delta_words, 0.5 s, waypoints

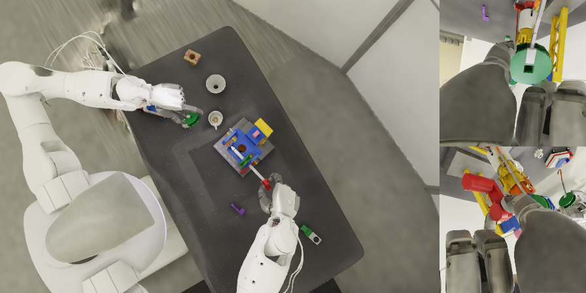R 152 1047 41, -30 87 39, -77 2 -64, 17, tips -45 -85 192, -44 -111 194, -23 -77 97, -4 -81 91, 15 -88 82. L -107 1054 274, 52 82 -26, 84 -43 33, 53, tips -49 68 200, -49 133 199, -21 75 100, -1 76 94, 18 83 84. Camera 1322, 0 99 16, 100 0 0

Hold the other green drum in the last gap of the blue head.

R right 0 close 17t500501500i500501500 L right 25 up 23 near 66 tipnear 10 cw 5 tipright 15 close 43i500500500
